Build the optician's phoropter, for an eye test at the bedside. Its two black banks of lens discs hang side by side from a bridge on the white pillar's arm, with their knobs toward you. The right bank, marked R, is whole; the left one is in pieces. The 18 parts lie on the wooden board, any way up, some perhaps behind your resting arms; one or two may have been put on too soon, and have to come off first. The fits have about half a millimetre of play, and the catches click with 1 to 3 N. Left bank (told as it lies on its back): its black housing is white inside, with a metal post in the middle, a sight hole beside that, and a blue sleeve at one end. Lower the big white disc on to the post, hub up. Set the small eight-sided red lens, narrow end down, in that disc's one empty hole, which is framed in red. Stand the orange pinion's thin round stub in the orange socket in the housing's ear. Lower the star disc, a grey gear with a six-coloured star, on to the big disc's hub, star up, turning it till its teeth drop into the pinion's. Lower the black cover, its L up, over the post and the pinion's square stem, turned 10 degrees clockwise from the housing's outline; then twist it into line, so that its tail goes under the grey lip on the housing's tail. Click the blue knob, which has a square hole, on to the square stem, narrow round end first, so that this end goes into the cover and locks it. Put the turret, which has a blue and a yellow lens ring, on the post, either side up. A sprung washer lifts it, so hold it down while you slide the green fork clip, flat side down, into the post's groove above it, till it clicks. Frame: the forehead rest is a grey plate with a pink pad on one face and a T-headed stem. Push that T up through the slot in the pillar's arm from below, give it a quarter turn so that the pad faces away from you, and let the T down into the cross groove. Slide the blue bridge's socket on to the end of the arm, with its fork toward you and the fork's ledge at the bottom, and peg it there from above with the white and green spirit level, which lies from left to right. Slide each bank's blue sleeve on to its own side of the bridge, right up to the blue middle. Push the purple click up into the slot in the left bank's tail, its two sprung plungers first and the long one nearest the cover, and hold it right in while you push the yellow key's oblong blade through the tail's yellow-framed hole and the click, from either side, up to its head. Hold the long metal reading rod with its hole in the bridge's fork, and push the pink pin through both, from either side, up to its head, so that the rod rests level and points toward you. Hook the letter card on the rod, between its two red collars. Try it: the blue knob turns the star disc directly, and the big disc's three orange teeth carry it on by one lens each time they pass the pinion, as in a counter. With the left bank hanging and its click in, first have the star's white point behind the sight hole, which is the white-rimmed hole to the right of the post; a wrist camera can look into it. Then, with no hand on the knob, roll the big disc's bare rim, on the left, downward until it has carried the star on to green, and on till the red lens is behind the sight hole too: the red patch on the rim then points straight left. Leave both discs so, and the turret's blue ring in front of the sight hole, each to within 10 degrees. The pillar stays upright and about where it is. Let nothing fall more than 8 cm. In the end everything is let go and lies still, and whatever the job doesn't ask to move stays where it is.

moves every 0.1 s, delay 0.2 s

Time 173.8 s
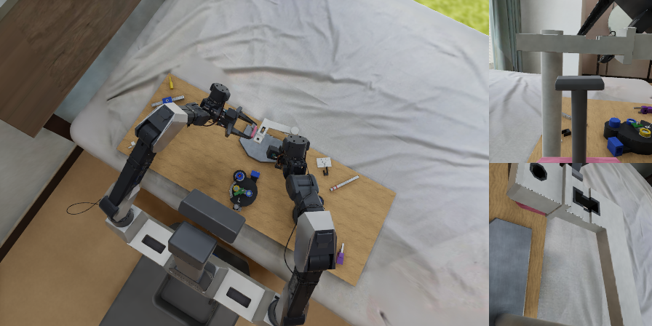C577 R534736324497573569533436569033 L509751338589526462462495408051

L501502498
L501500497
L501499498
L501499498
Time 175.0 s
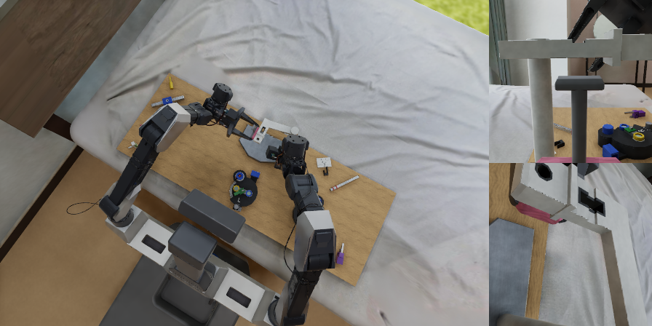C577 R534737324497573568532436570033 L511751336587520456455500411051

L512503492
L510502494501500502490
L509501495501500503490
L508499496
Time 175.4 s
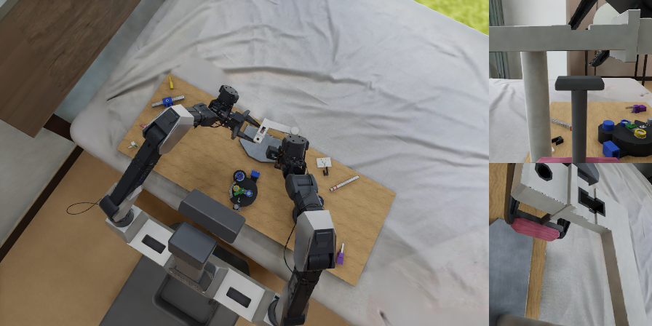C577 R534737324497573568532436570033 L515752334586524456454500411051

L505494498
L502492499
L501493501
L501494502
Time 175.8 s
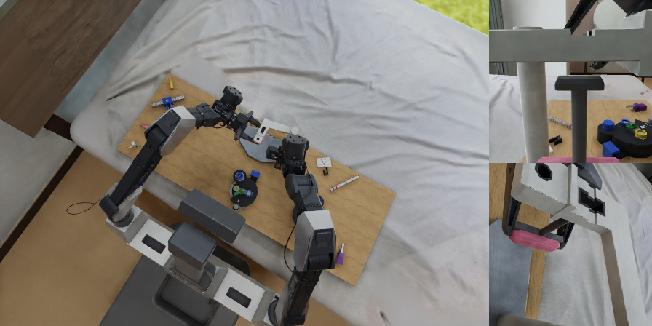C577 R534737324497573568532436570033 L517751332586527456454499411051

L500496501
L500498501
L500498501
hold
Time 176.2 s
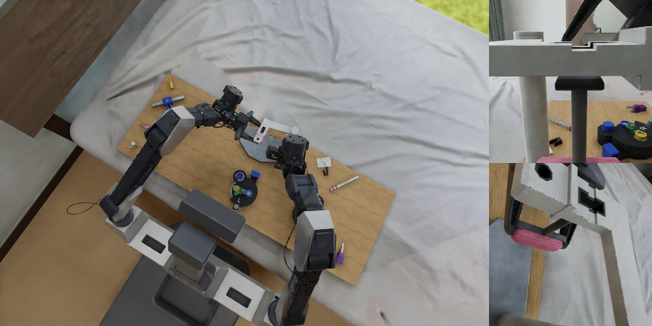C577 R534737324497573568532436570033 L518750332586527456454499411051

hold
L498500501
L497500503
L497500503
L498501501
L499501502
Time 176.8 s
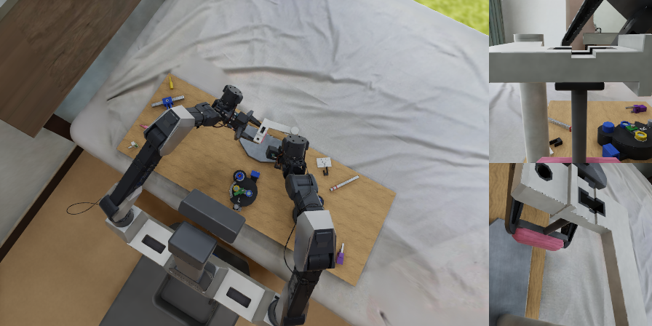C577 R534737324497573568532436570033 L518749332586527456454500411051

L499500502
hold
hold
hold
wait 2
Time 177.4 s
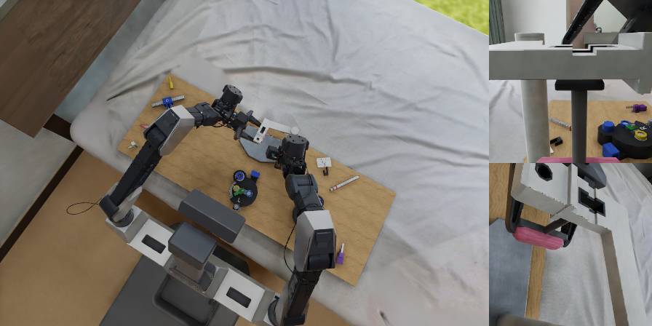C577 R534737324497573568532436570033 L517750333586527456454499411051

hold
L500499499
L501498498499500499490
L501497498
L501496498
L501494498
L501492498500501499490
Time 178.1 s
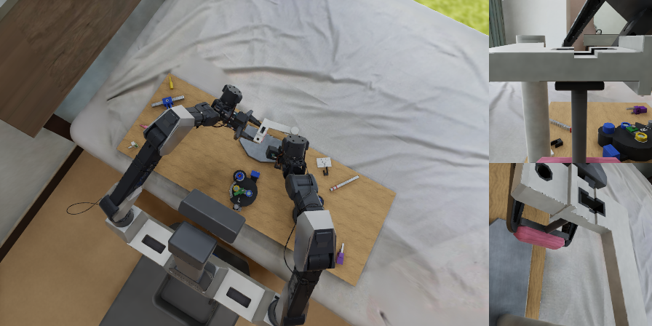C577 R534737324497573568532436570033 L517749333586526456454499411051

L501490498
L502487498
L502487499
L500500500500500500490
